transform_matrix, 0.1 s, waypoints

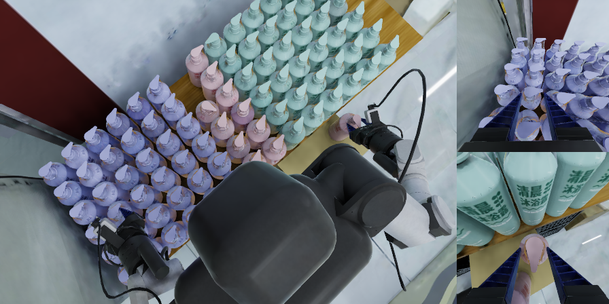R 23 -570 70, 64 -28 -72, -41 -91 0, 55. L 330 240 260, 80 7 -59, 9 -100 0, 49. Camera 119 -17 1230, 12 -12 -99, -69 -72 0
right matrix: 0.655 -0.408 0.636 0.023 -0.292 -0.913 -0.285 -0.570 0.697 0.001 -0.717 0.070; gripper: 0.055
left matrix: 0.589 0.089 0.803 0.330 0.054 -0.996 0.071 0.240 0.806 0.001 -0.591 0.260; gripper: 0.049

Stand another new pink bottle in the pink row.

right matrix: 0.660 -0.394 0.640 0.029 -0.281 -0.919 -0.275 -0.573 0.697 0.002 -0.717 0.064; gripper: 0.056
left matrix: 0.589 0.089 0.803 0.331 0.054 -0.996 0.071 0.240 0.807 0.001 -0.591 0.260; gripper: 0.050
